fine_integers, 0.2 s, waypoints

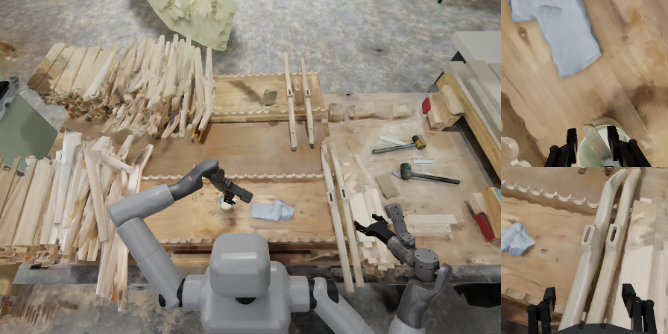R 257 -441 268, 75 29 -60, 35 -94 -1, 72. L 411 64 119, 2 -29 -96, -88 44 -15, 34. Camera -88 -28 1207, 52 2 -85, 1 -100 -2
25672,-44118,26789,-26269,-4722,-13122,7235,41082,6397,11861,15408,-25552,3914,3361

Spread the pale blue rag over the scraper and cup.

25672,-44118,26789,-26269,-4722,-13122,7240,40777,5301,11750,13942,-26803,3875,3390
